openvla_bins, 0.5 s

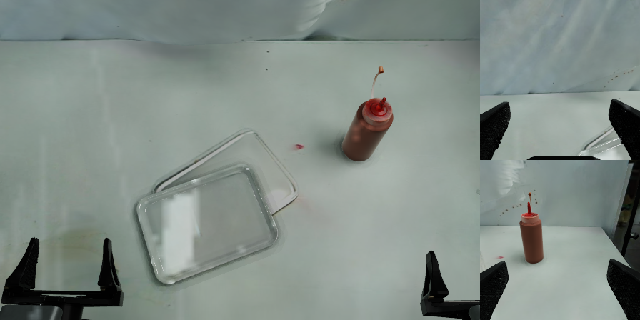R 348 154 673, 0 -84 55, 100 -2 -2, 100. L -250 130 648, 2 -92 40, 100 3 2, 99. Camera 893, -1 -40 -92

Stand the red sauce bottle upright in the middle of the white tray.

100 71 181 110 118 111 255 128 128 128 128 128 128 253
